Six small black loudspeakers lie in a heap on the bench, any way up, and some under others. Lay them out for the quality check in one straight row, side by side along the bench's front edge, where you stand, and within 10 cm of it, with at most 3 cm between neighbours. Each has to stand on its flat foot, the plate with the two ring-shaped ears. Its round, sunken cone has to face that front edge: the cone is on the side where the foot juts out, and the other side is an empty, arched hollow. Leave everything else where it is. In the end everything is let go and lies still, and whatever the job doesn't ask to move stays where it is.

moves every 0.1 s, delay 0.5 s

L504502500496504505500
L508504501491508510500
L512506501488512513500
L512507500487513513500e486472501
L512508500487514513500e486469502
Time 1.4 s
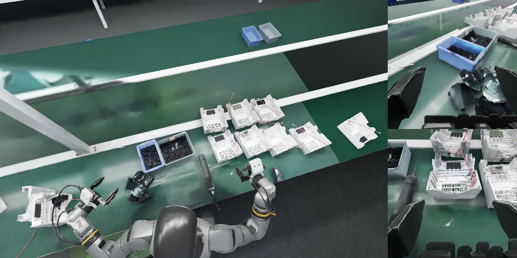C565 R560718308471561573594504534082e563709239 L408718286554524581584496445082e418712219

L513505501489514512500
L512504502490514511500
L511505501489514511500
L510507500488514511495e491472514
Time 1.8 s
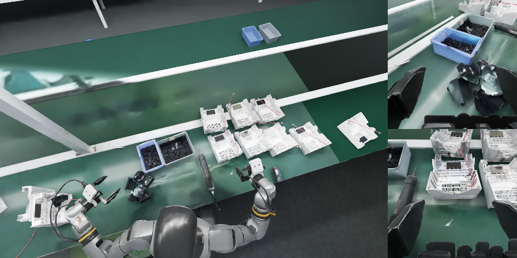C565 R560718308471561573594504534082e563709239 L411719286558542570577500436082e414707221

L510507499488514511495e492471515
L511504501489515509500
L510503503490514509500
L510504501489514509500
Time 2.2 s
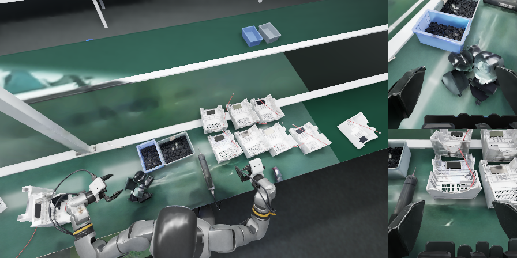C565 R560718308471561573594504534082e563709239 L415721287562560551563502422082e410697224

L508505500489514509500
L508505500488515509500e502476526
L508504501488515508500e504475529
L510503503489515506500
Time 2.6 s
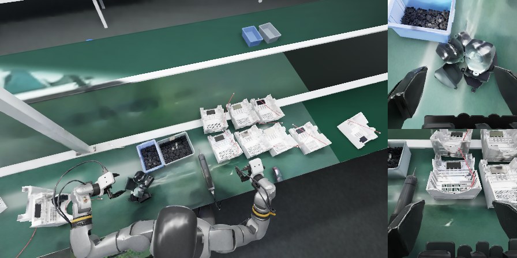C565 R560718308471561573594504534082e563709239 L419723287560574531548497413077e408688229

L509501505491514505500
L504501502494508503500
L503501501494506502500
L503501502494507503500
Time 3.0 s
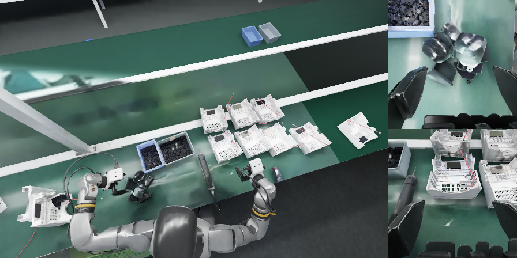C565 R560718308471561573594504534082e563709239 L423725286553585505530487406077e408681238

L505500503493509503500
L504500503493508503500
L504500503493508503500
L504500504494508503500
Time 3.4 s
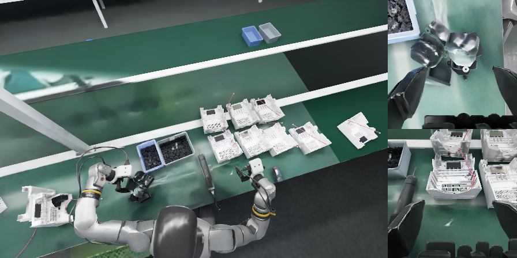C565 R560718308471561573594504534082e563709239 L426727286545588485514476404077e411674250

L501498504497504501500
L499497504
L497497503502498499500
L498497503502498499500
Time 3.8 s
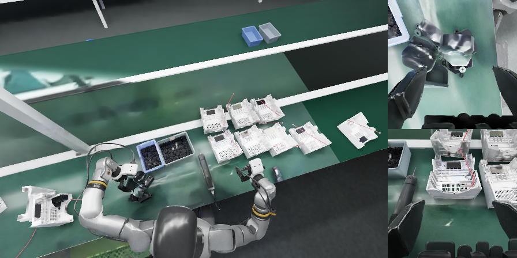C565 R560718308471561573594504534082e563709239 L429728286537587469502465406077e415672256

L498497503502498499500
L498497503
L498498503
L499498503
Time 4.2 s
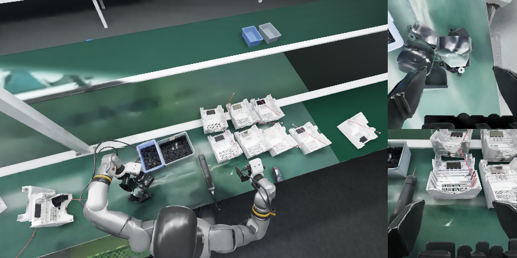C565 R560718308471561573594504534082e563709239 L430728287534587463498462408077e417671260

L500499502
hold
hold
hold
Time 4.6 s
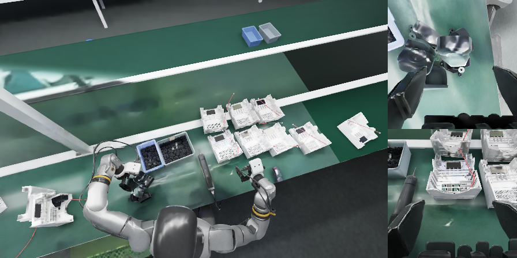C565 R560718308471561573594504534082e563709239 L429728287535587464499462407077e417671260

L503510497501498494500
L507521493502495488500
L509527492502494486500
L510523494503495487500
L508516496503497491500
L508513497502498495500
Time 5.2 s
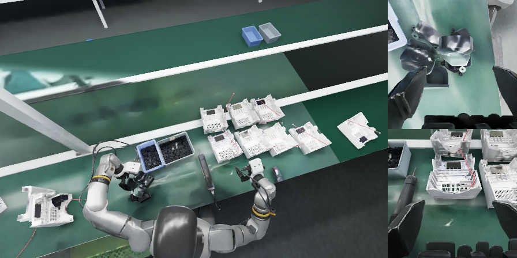C565 R560718308471561573594504534082e563709239 L429728287536587465499463407077e417672260

L507512496501499497500
L506512495
L506510495499499498500
L503506496
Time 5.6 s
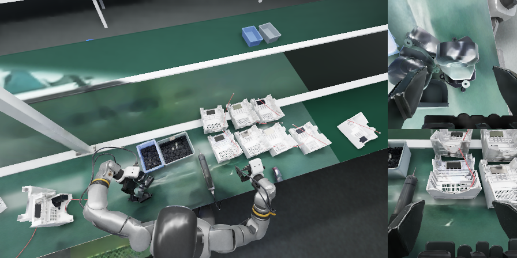C565 R560718308471561573594504534082e563709239 L432737284552580470499465406077e415675260

L503506496
L503507496
L504509495e497505497
L504509494e497505496
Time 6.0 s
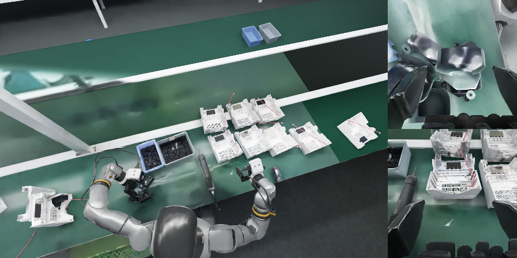C565 R560718308471561573594504534082e563709239 L435741283554579471499466406077e415676260

L503505498
L502501501
hold
L499501498
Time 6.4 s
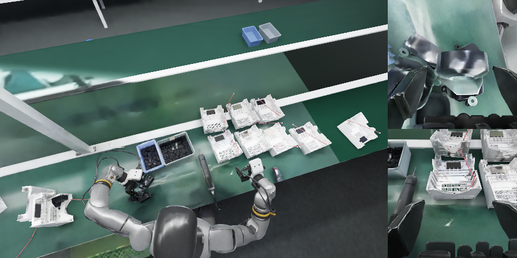C565 R560718308471561573594504534082e563709239 L436743282556578471500465406077e416677260

L499501498
L499501498
hold
hold
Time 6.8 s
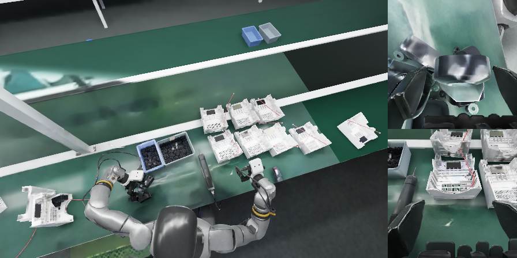C565 R560718308471561573594504534082e563709239 L437744282555578471499466406077e415678260

hold
hold
hold
L500500500500500500460
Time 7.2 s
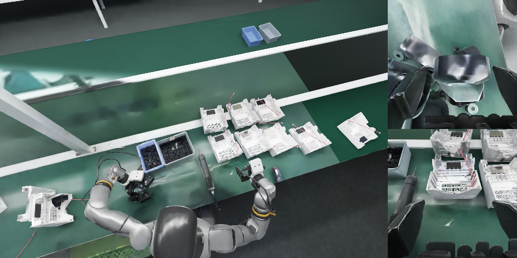C565 R560718308471561573594504534082e563709239 L437744282555578471499466406077e415678260

L500500500500500500460
L500500500500500500460
L500500500500500500460
L500500500500500500460
L500500500500500500460
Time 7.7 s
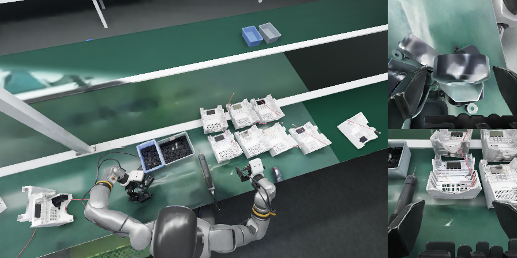C565 R560718308471561573594504534082e563709239 L437744282555578471499465406062e415678260

L500493500
L500485500
L500474500
L501469499
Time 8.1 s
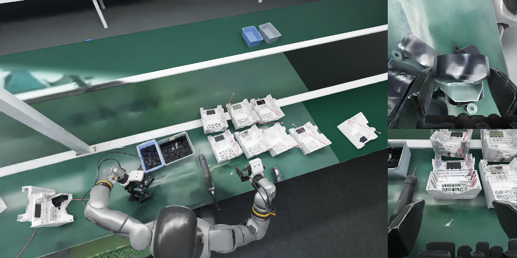C565 R560718308471561573594504534082e563709239 L437744282555578471499465406057e415678259

L501479498
L502492498
L502498499
L502498501
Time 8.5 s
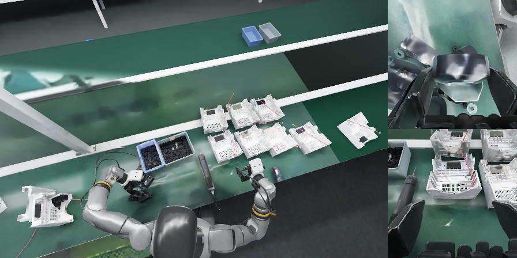C565 R560718308471561573594504534082e563709239 L436739282555579472500466406057e414677257

L502498501
L501499501
hold
hold
